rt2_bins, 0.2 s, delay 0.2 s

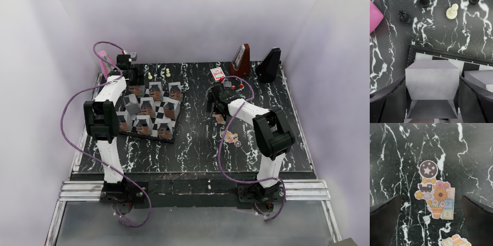R 417 -151 51, 61 -5 -79, -13 -99 -4, 88. L 565 288 113, 70 0 -71, 0 -100 0, 62. Camera -157 -3 956, 48 3 -88, 0 -100 -3

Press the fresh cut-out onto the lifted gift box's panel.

0 128 128 128 128 128 128 0 128 128 126 128 129 128 89
